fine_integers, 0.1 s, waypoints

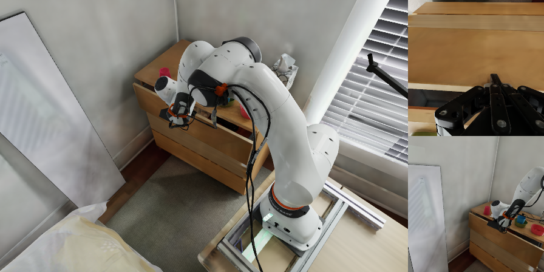R 629 -140 -46, 1 -44 -90, 98 17 -8, 0. Camera -41 436 888, 44 -44 -78, -71 -70 0
62853,-13992,-4650,17847,21612,-4963,0

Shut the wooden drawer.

63559,-16435,-5764,17698,21875,-4696,0
